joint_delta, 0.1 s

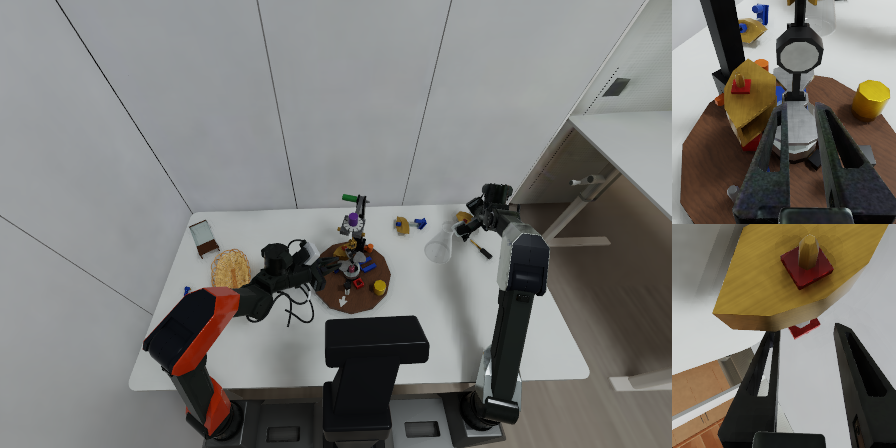R joints -13 133 -104 12 -2 -134, 568 -472 48, 70 -20 -68, 65 56 51, 31. L joints -33 104 -46 -41 -30 11, 331 23 141, 41 -88 -25, -90 -43 0, 15. Camera -75 21 831, 62 0 -79, -3 -100 -2

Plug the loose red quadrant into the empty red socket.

R500517483505500500499 L500500500500500500499
